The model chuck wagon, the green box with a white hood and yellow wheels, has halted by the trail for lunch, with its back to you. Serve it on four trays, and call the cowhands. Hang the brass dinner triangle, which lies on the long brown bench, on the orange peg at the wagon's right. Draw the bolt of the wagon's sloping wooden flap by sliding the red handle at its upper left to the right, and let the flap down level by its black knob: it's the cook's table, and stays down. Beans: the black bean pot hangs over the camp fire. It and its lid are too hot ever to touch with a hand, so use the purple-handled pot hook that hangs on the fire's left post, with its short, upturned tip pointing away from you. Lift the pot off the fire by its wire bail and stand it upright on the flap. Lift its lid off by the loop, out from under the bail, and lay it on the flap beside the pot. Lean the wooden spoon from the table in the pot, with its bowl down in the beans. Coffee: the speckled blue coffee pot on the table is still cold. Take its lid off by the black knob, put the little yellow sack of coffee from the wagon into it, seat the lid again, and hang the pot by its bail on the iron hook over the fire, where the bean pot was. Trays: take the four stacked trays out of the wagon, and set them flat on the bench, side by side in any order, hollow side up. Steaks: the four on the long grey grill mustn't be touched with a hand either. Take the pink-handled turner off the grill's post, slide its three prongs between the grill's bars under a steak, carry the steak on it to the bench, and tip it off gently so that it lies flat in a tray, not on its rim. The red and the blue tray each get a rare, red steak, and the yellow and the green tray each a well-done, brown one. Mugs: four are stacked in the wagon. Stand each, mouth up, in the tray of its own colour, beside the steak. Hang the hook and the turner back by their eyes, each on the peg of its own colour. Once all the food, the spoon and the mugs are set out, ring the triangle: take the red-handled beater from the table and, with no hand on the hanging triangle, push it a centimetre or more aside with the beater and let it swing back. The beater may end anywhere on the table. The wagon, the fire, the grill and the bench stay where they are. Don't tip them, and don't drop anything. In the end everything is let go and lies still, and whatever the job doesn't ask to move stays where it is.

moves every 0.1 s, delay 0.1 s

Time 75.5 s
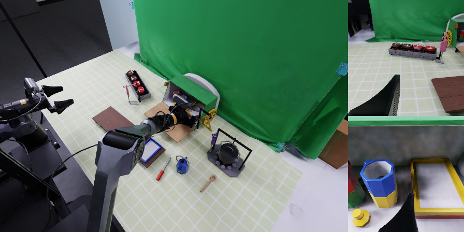C548 R520657400567541562568500427069 L383631403571520567568503427100

R500499500500500500492
R500499500500500500492
R500494500
R500488500
R499489500
R499490501
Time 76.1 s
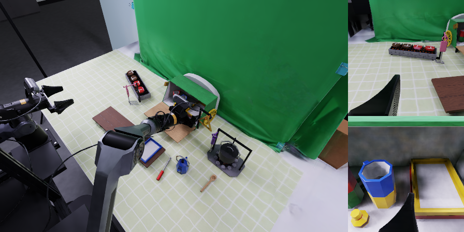C548 R520656399567542561568499426069 L383631403571520567568503427100

R499492502
R499494502
R498494502
R498494502
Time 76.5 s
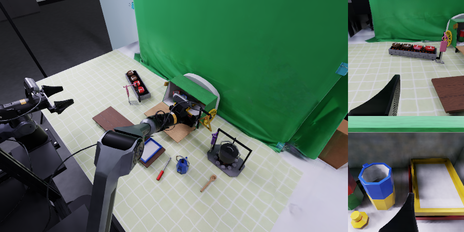C548 R520656399567542561567499426069 L383631403571520567568503427100

R498495502
R499497501
hold
hold
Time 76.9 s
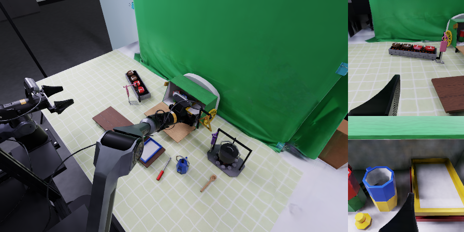C548 R520654400567541562568500427069 L383631403571520567568503427100

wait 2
R489500490
R478500480
R470502472
R477502478
R478502477
